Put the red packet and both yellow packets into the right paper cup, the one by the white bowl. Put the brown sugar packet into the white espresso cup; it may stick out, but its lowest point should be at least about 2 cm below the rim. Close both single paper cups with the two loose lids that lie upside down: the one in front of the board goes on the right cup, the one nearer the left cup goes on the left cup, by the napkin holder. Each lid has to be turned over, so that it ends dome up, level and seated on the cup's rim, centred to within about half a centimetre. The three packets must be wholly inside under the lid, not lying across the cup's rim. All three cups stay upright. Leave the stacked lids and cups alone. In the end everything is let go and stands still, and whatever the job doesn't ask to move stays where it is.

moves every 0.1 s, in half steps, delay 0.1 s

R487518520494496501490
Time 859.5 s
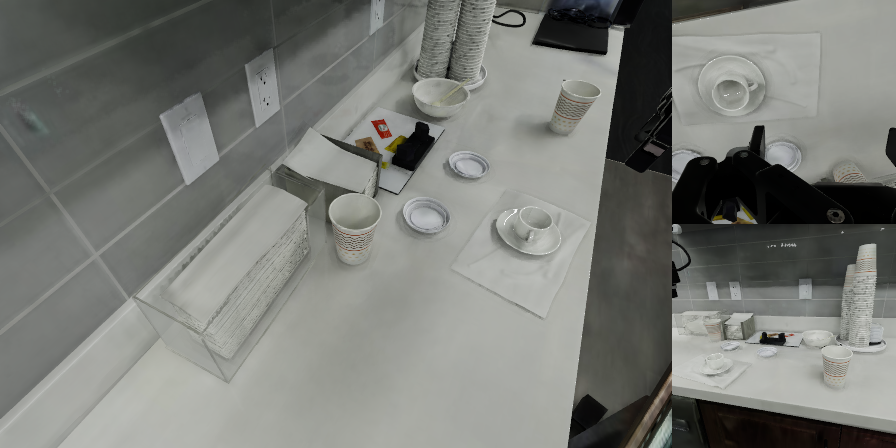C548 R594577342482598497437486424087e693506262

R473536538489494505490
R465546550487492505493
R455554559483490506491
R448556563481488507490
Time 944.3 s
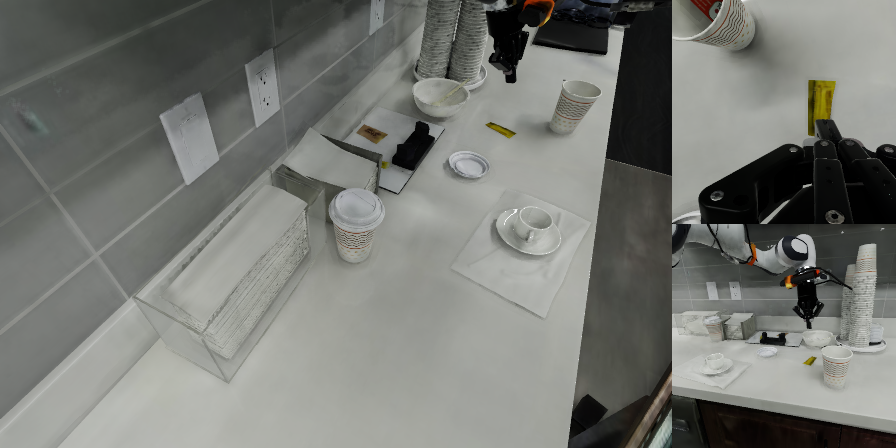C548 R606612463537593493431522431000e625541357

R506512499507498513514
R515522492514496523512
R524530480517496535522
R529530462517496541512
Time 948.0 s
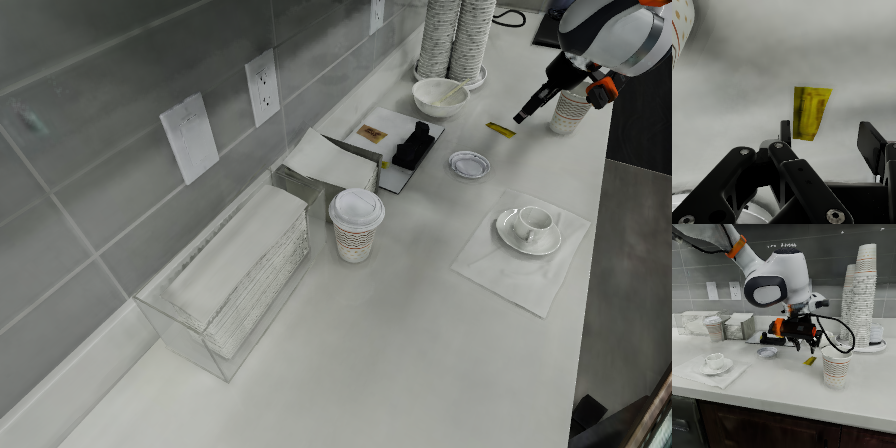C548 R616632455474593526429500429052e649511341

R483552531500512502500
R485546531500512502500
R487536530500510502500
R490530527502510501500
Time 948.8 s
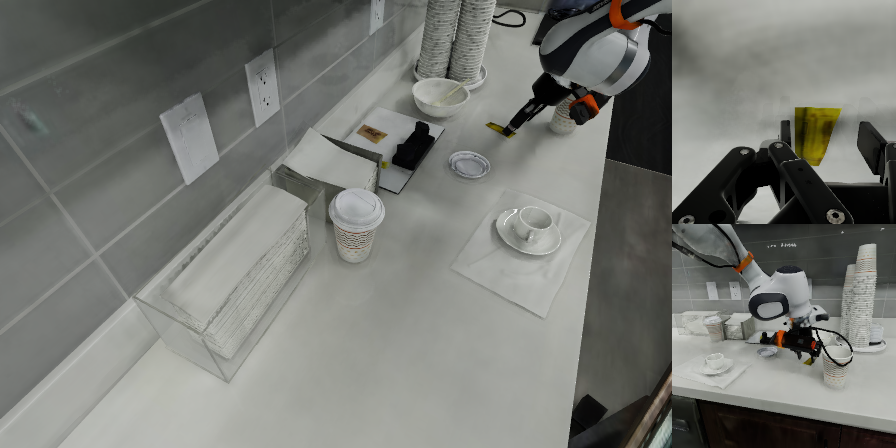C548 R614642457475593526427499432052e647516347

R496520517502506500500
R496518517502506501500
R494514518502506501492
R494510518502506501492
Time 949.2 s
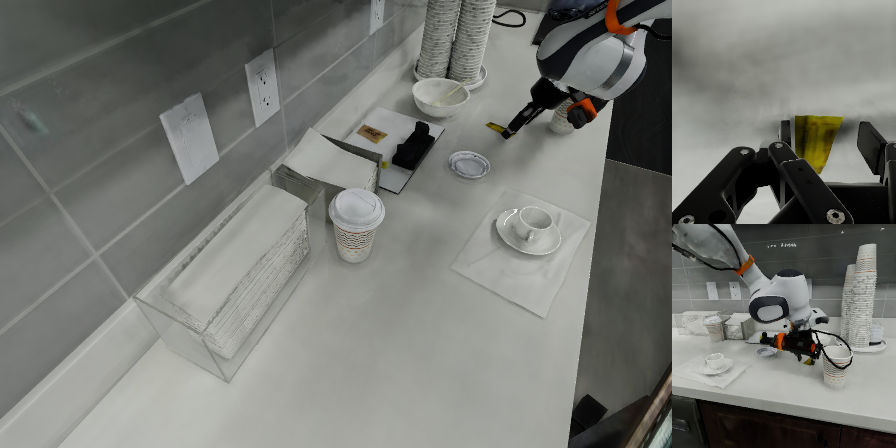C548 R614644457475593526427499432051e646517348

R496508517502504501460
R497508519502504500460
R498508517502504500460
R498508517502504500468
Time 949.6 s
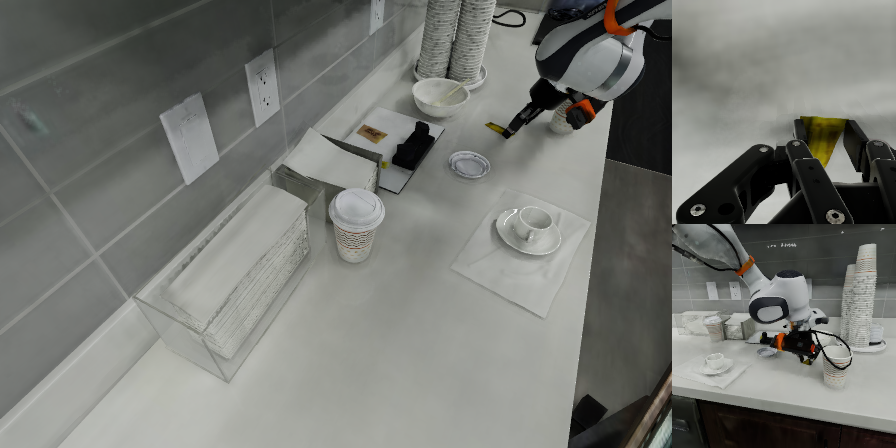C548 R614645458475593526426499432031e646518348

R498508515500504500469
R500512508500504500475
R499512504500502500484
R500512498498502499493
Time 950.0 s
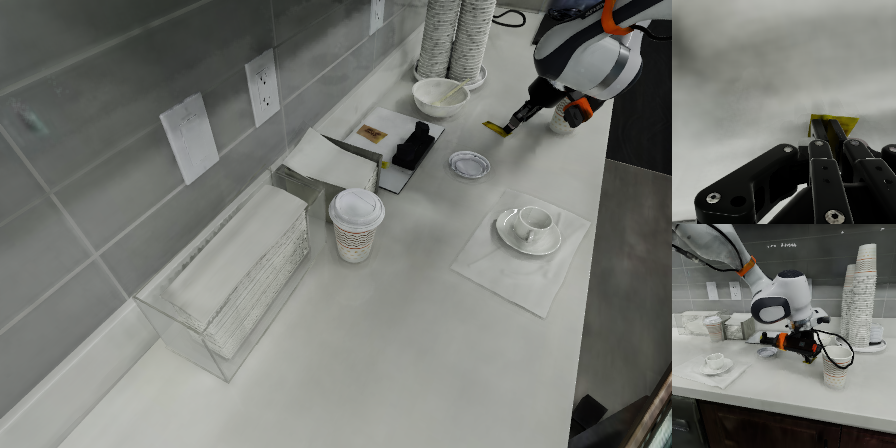C548 R613644460475593528425500433003e646519349

R500510494
R500510494
R502510493
R502510493
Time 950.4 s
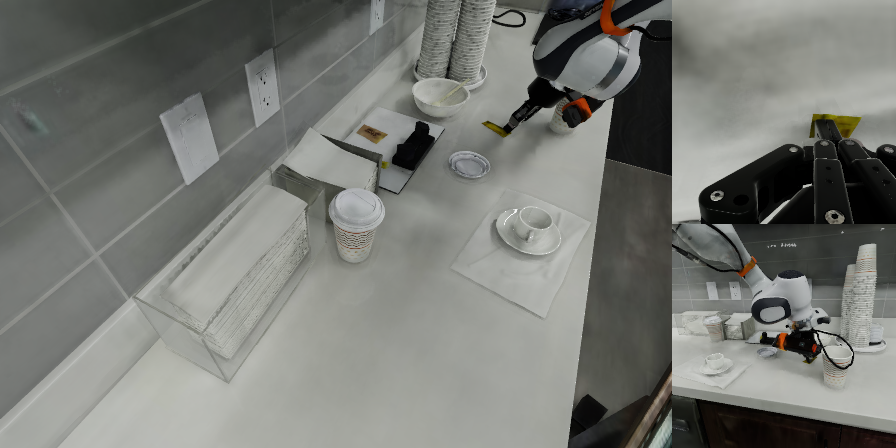C548 R613644460475593528425499434000e646519349

R502510493
R502510493
R502510493
R502510493
R502510493
R502508493
R502508493
R502508493
R502508493
R502508493
R502508493
R502508493
R502508493
R502508493
R502508493
R502508493
R502494493
R502480493
R507460488498498499517
R512442482498498499517
R518424475498498499531
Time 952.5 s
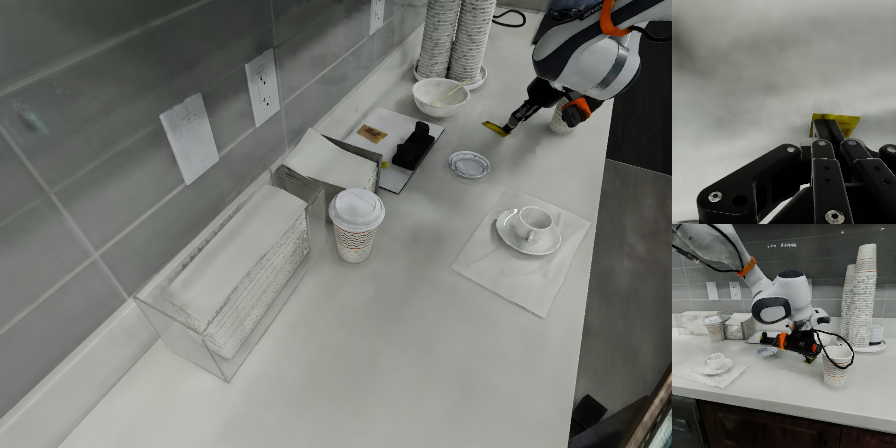C548 R613644461475593528425500434007e646519349

R524410471500498500522
R528404464500498500531
R530404455498498499522
R526424458498498499514
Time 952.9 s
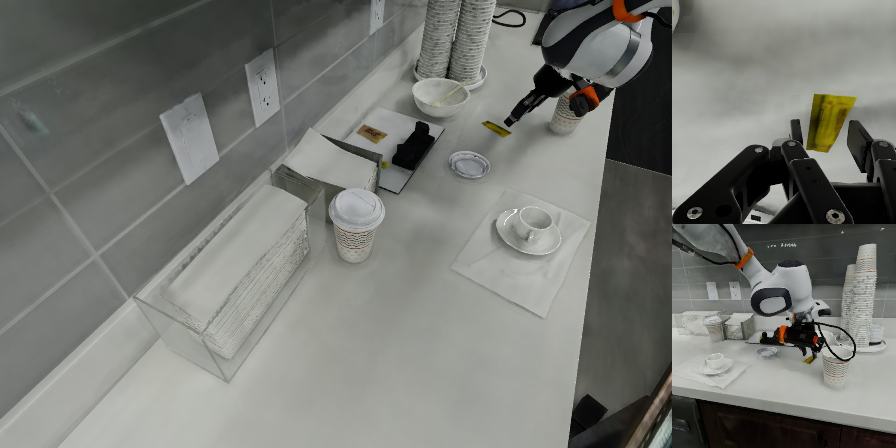C548 R614637460475592528425500434042e647515346

R521442462498500499505
R516460467
R513470472
R514474474
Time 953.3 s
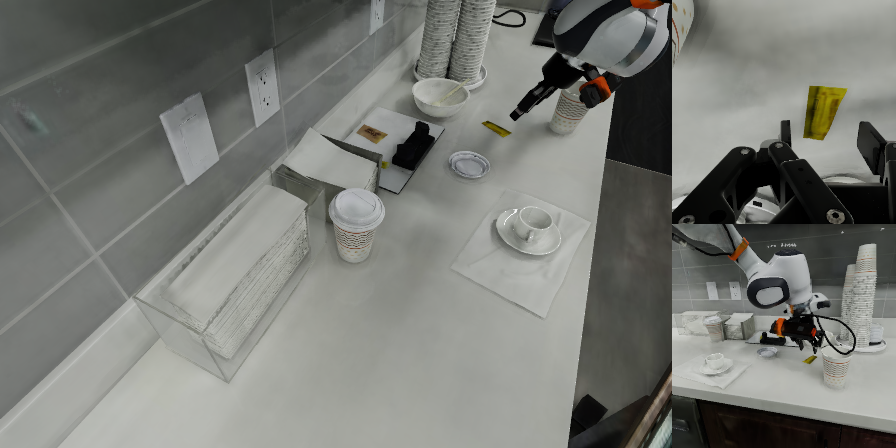C548 R616632458475593528425499434051e648512342

R513472476
R512472481
R507474486
R504484491
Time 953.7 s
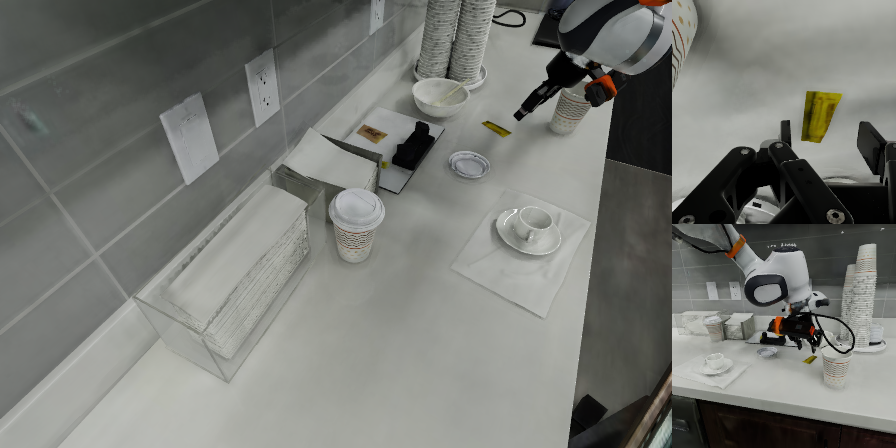C548 R617630456475593527425499434051e648510340

R499494496
hold
R497506505
R498506507
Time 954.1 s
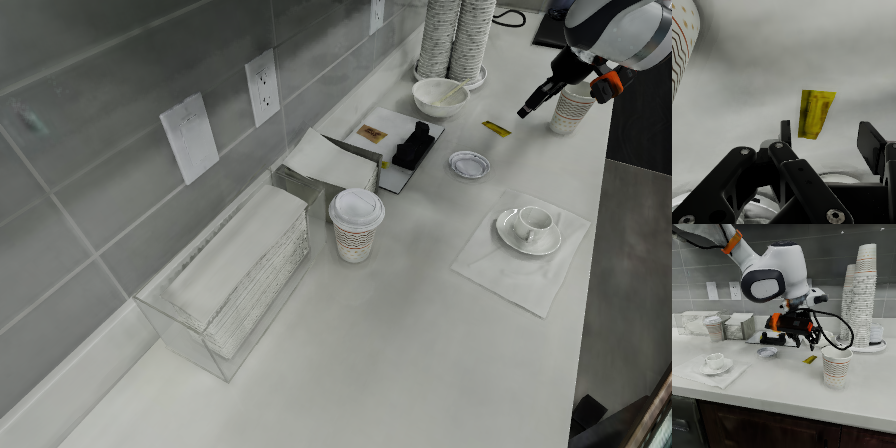C548 R617627455475593527425499434051e649509338

R500504508
R500504508
R500504508
R498504507
R498504507
R498504509
R498502509
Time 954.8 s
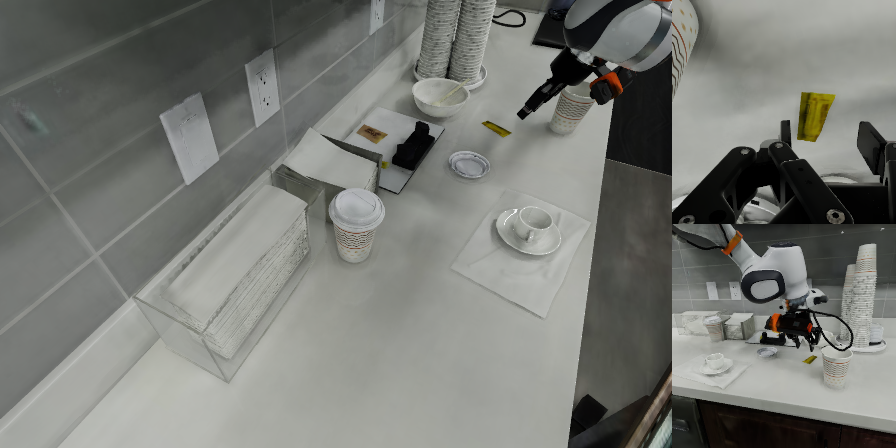C548 R617628454475593527425499434051e649509338

R498500509
R498498507
R499498504
hold
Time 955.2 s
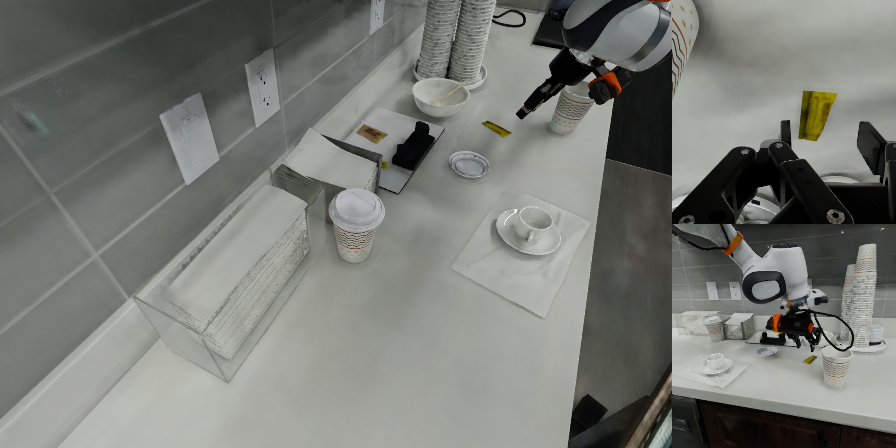C548 R617628455475593527425499434051e649509338

hold
hold
R486516510500506500500
R470530518500514500500
R461548526500516500500
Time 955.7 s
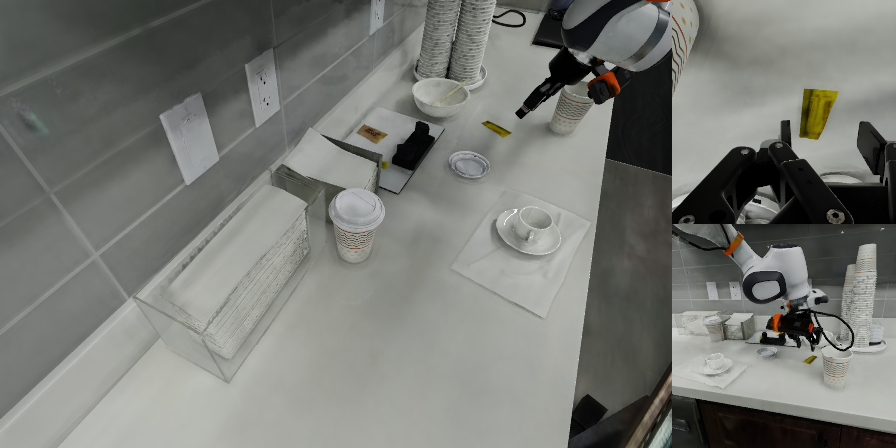C548 R617629456475593528424499435051e648510339

R458560531500514500500
R474548527500510500500
R484546527500506498500
R492538527
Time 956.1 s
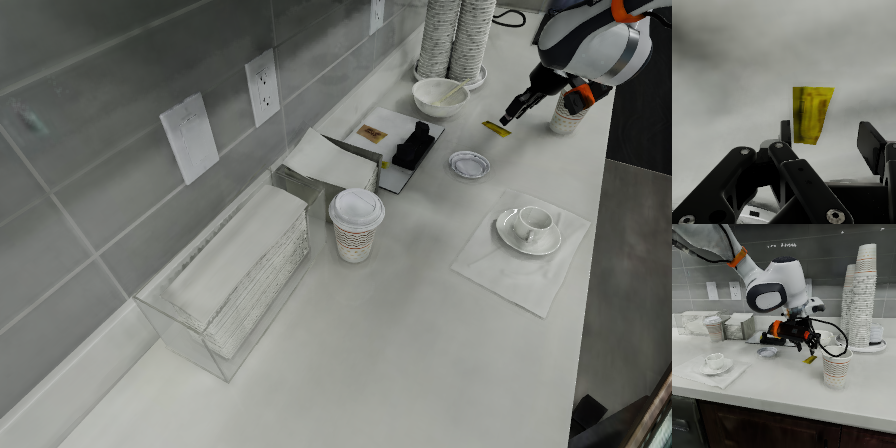C548 R610636459477593529420499440051e644514344

R494534524
R493528520
R495526514
R498522509
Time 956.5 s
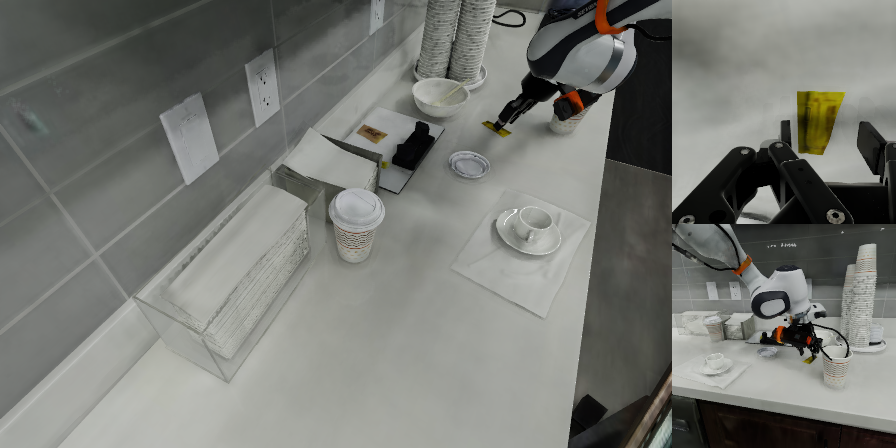C548 R609641461478593529420499440051e643518348

R500520506
R501516504
R499514502
R499512502
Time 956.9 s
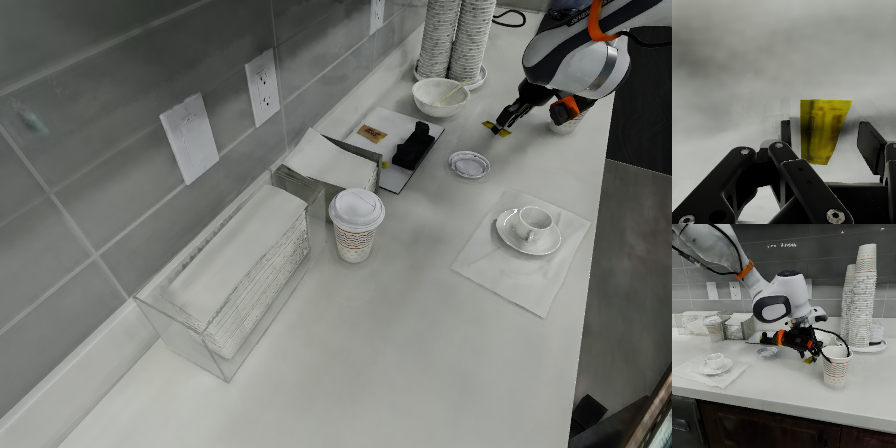C548 R609644462478593529420500440051e642520349

R499512502
R498508500500500502492
R498508500500500502492
R498508499500500502495
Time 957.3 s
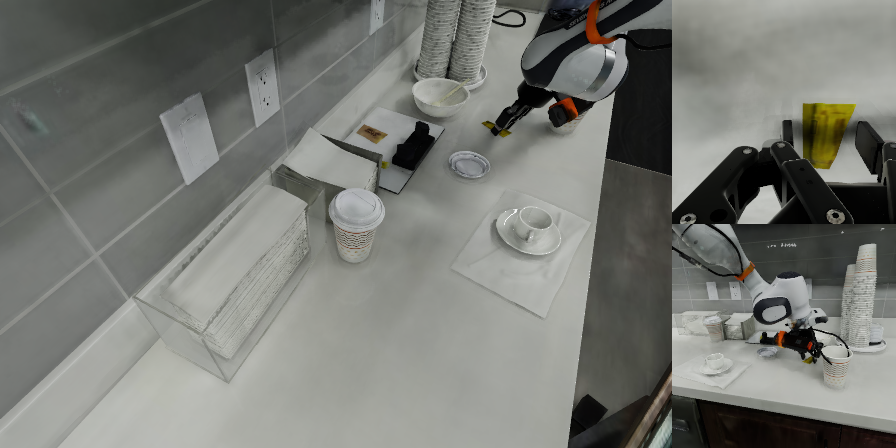C548 R609645462479593529420500441046e642521350

R500510498
R500510498500500502460
R499510496500500502460
R499510496499500502460
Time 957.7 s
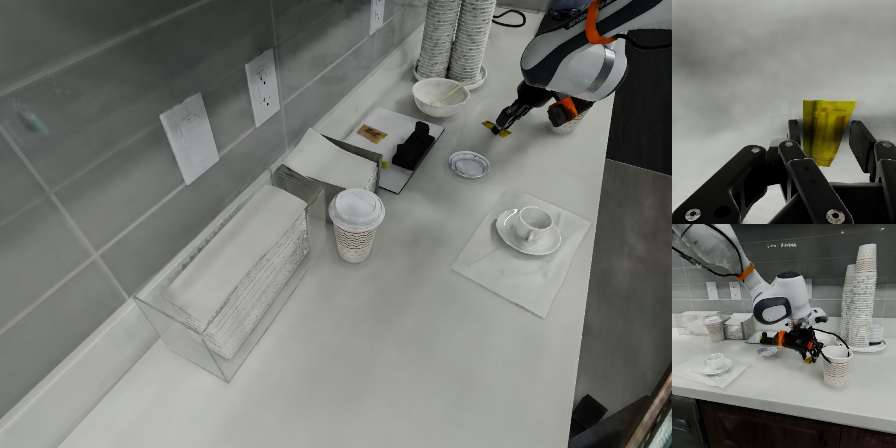C548 R609645463479593530420501441036e642521350

R503510495499500502469
R503510495499500502471
R503512495499500502471
R503512495499500502471
R505512495
R505510495
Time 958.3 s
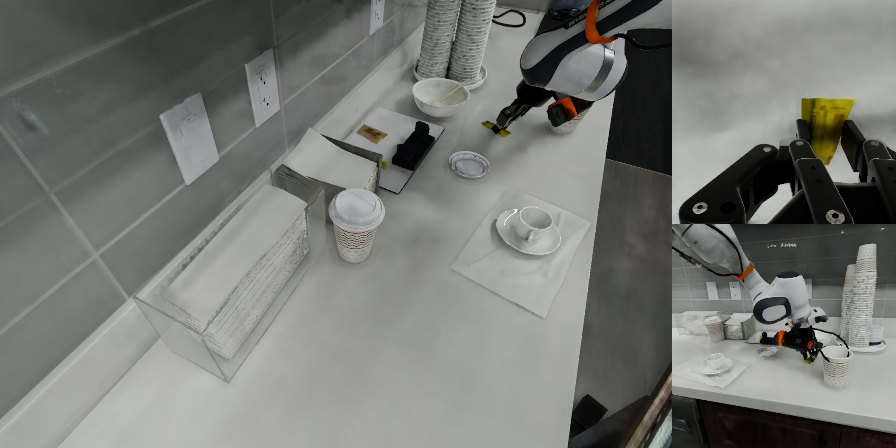C548 R609645463478593530420500441028e642521350

R503510495
R503510495
R503510495
R503510495
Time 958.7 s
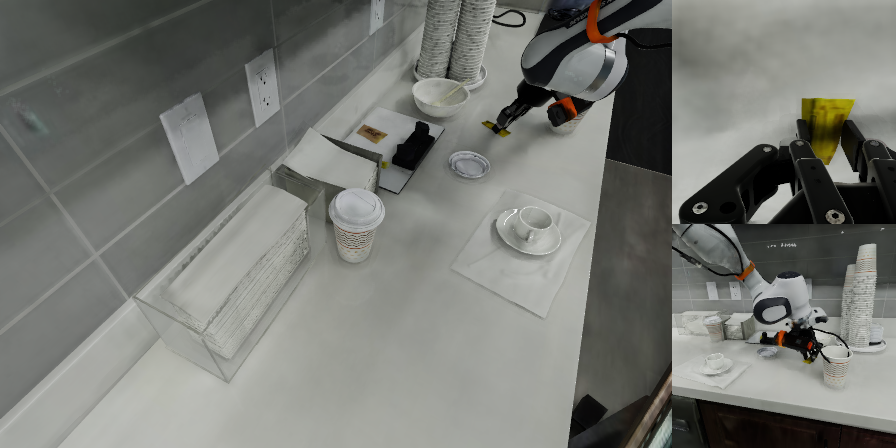C548 R609645463478593530419500441028e643521350

R503510495
R503510495
R503510495
R503510495
R503510495
R503510495
R503510495
R503510495
R503510495
R503510495
R503510495
R503508495500500500514
R503504495
R502504493
R504504493500498498496
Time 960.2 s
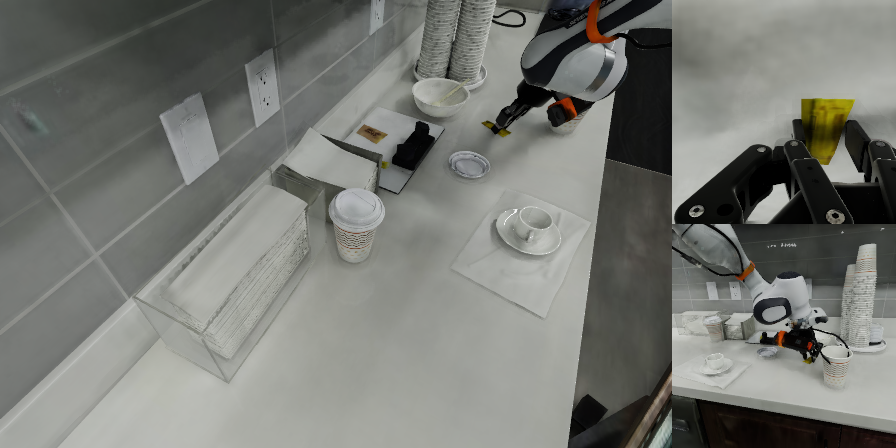C548 R609645463478593530419499441038e643521350

R505502495500498498488
R504502493498498499489
R499504490
R499504490
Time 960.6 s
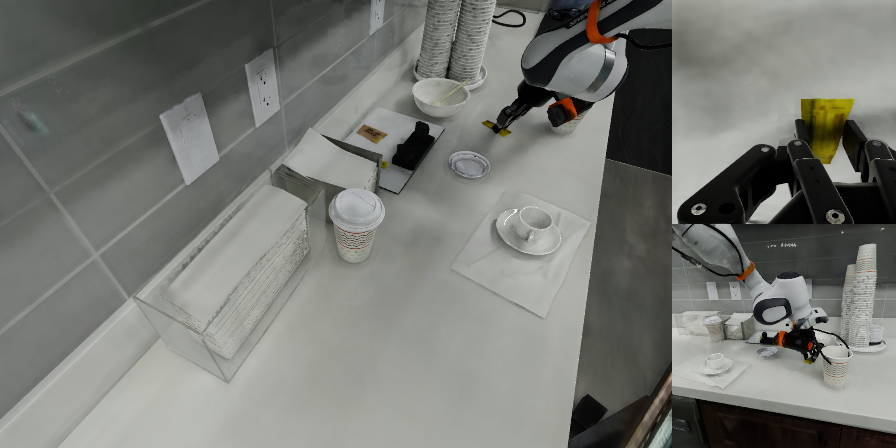C548 R609645463478593531419500441030e643521350

R499504490
R499504490
R499504490
R499504490
R499504490
R499504490
R499504490
R500492492
R499480494
R500450492
R502420491
R503420495
R502428500
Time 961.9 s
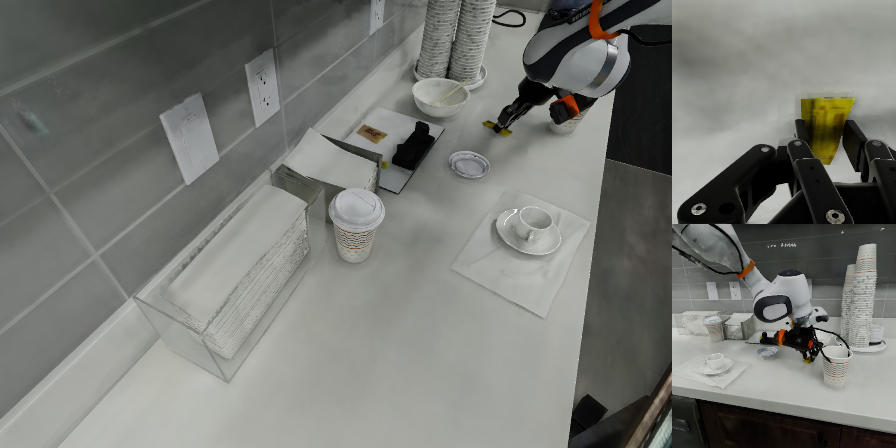C548 R609643462477593528420498440030e643520349

R502444500
R504460499
R504466499
R504468499
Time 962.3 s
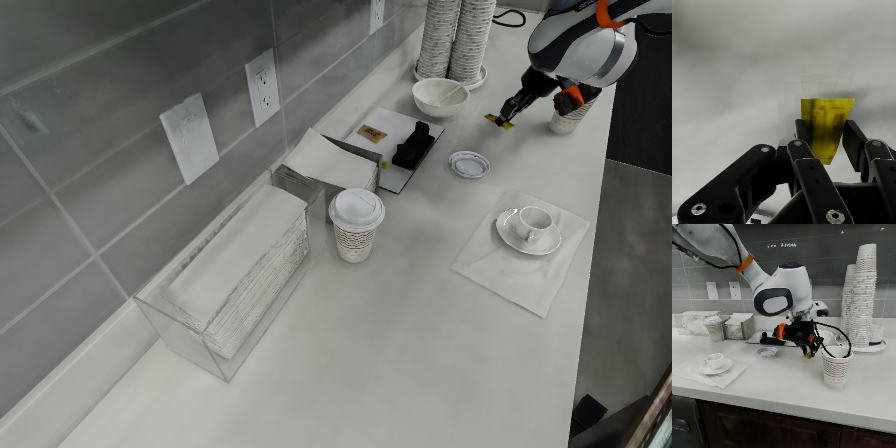C548 R609639462477593528420498440030e643518347

R503470497
R501476496
R500486494
R501496496
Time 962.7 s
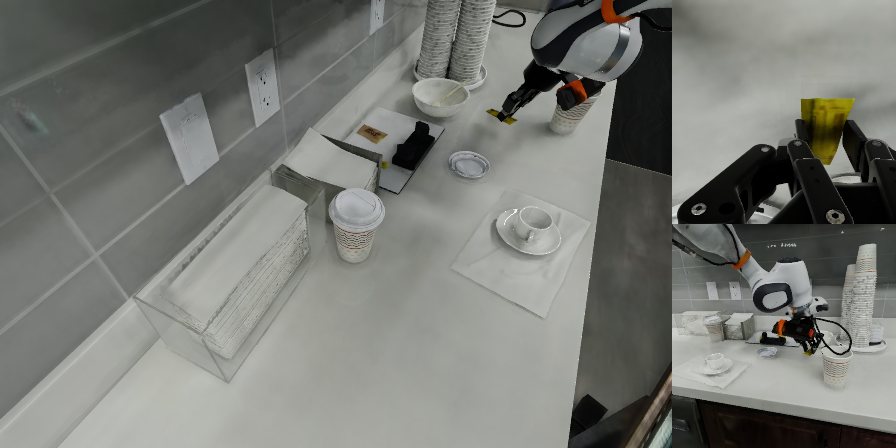C548 R609635463478593529420500440030e643516346

hold
R500506502
R501504504
R499502504
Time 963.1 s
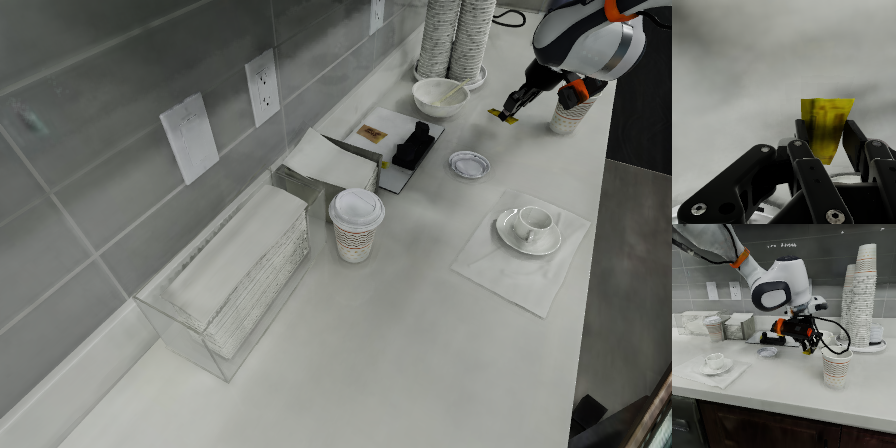C548 R610635462478593529420499441030e643515345

R499502504
R499502504
R499502504
R499502504
R499502504
R512490505498492490500
R524480506491482482500
R533468508487476472500
R536456511484472471500
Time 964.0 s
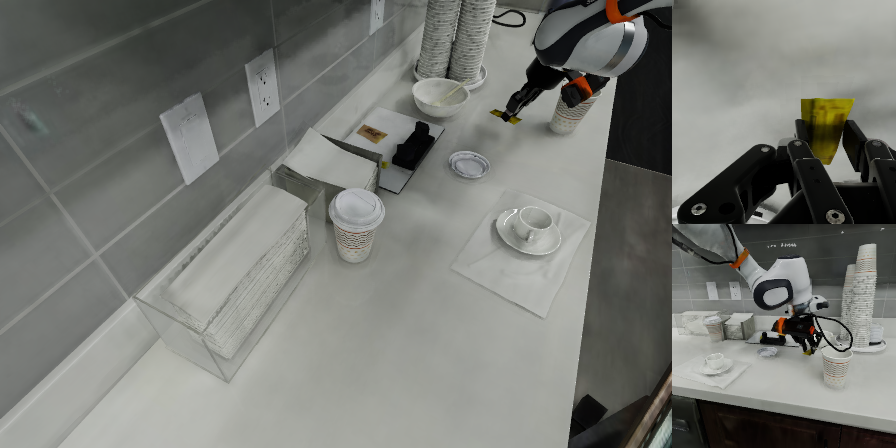C548 R612634461482595526423503436030e643515345

R538452511484472469500
R535452510484472469500
R537454509484470469500
R536456511484468469500
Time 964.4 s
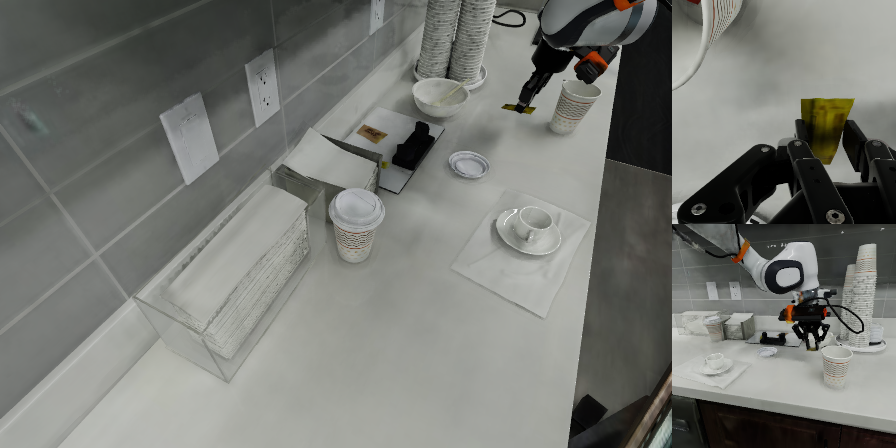C548 R619628462495599516433509426030e642515345

R535460514483466467500
R535462516483466467500
R534466518481464468500
R534468520481464468500
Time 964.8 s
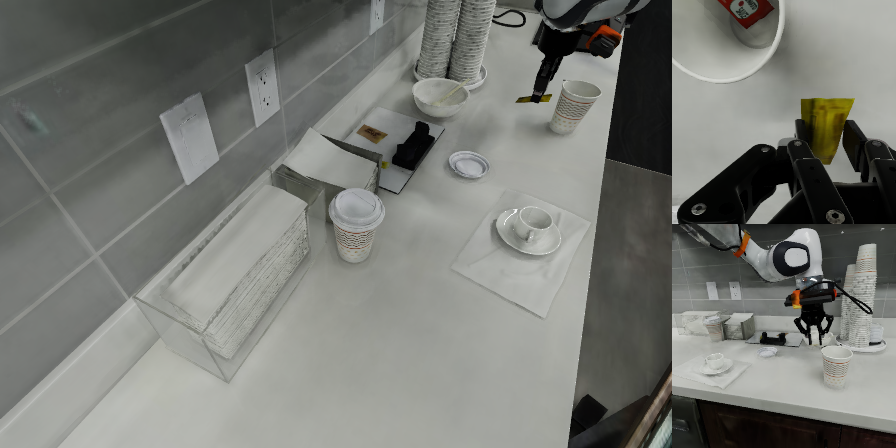C548 R625621461511599508446513417030e641516345

R535468522481462468500
R533468523481462468500
R532466521482464470500
R530466521480464470500
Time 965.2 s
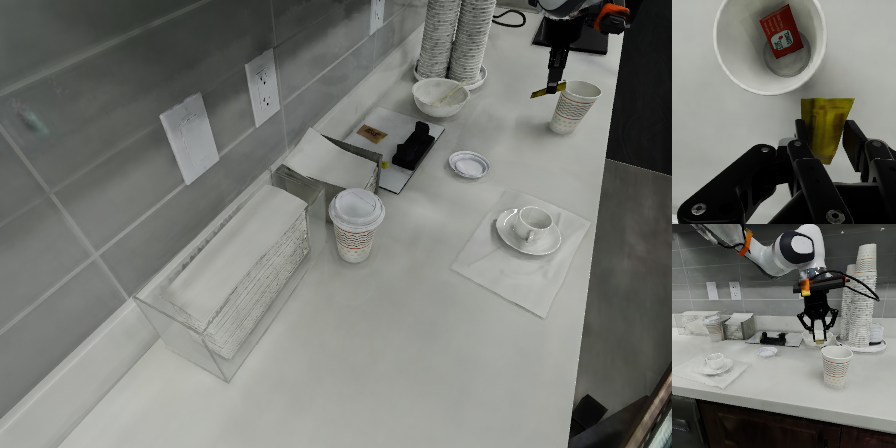C548 R632615462527596502462513408030e639519347

R532466521479464468500
R532466521479462468500
R532466519479462468500
R532466519479462468500
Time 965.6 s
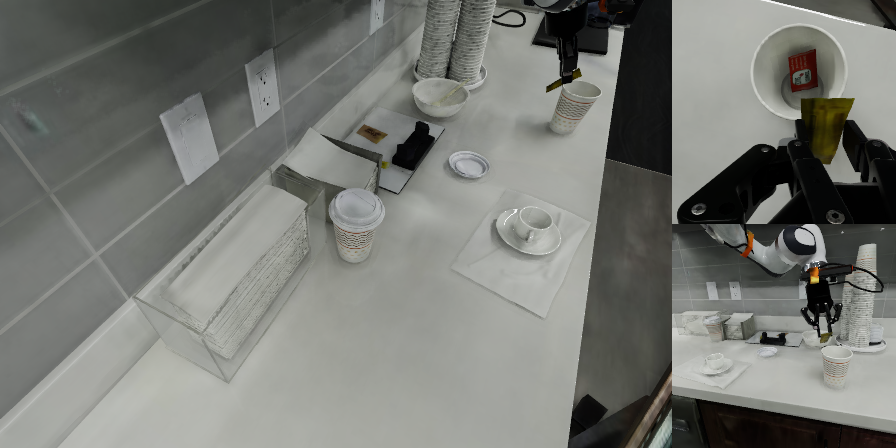C548 R639609463543590500478510403030e637522349

R531466517478464469500
R531466517478464469500
R518478514482474480500
R505490513487482489500
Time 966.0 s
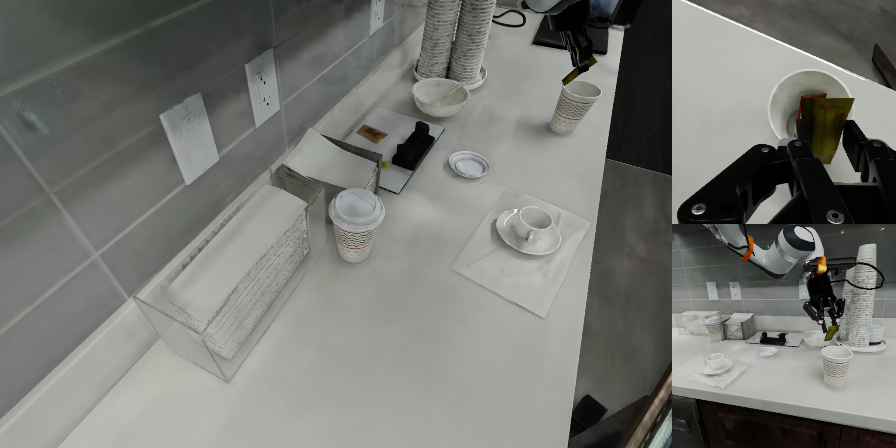C548 R645603464558582500495504400030e635523350

R496498509491488496500
R494502510494492500500
R494504508494492500500
R491504506494494501500
